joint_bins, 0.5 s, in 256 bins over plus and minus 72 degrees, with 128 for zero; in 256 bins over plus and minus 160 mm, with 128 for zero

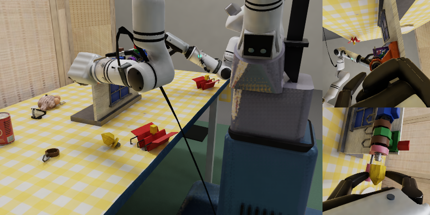R joints 27 -110 8 -52 89 -101 173, 430 -189 194, 71 51 -49, 48 15 86, 27, tips -7 75 133, -6 125 140, -14 89 85, -32 88 81, -51 93 79. L joints -44 -75 14 -87 -108 -78 -226, 421 202 202, 7 -96 -27, 98 2 18, 33, tips 13 68 134, 15 123 141, 20 86 84, 37 87 77, 55 94 72. Camera -49 878 391, 36 -86 -35, -92 -39 0

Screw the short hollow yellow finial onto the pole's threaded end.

128 128 128 128 128 128 128 0 128 128 128 128 128 128 128 128 128 128 128 128 128 128 128 126 124 126 125 124 129 135 88 128 128 128 128 128 128 128 128 128 128 128 128 128 128 128
